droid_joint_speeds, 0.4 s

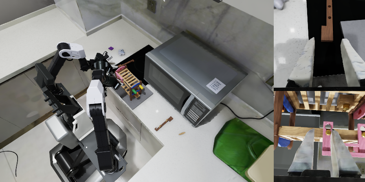R joints 53 128 -102 40 -33 -129, 350 -6 144, 65 -5 -76, 8 100 0, 27. L joints -19 133 -40 -61 7 -9, 460 210 40, 86 -14 -50, -16 -99 0, 38. Camera 37 -514 989, 35 39 -85, 74 -67 0

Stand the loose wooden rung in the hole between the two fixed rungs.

[-0.08, -0.42, 0.43, -0.04, 0.02, 0.66, 0.72, 0.00, 0.00, 0.00, 0.00, 0.00, 0.00, 0.62]
